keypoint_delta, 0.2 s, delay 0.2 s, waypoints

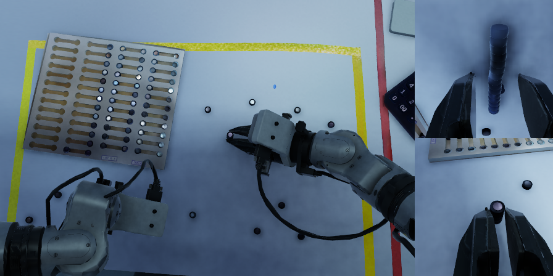R 26 659 128, -85 47 24, 28 1 96, 10. L -174 676 14, -14 99 1, -19 -1 -98, 32. Camera 689, -3 98 19, 100 3 0

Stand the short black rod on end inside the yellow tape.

R500502500504501510499500491 L499499501500500500500501500
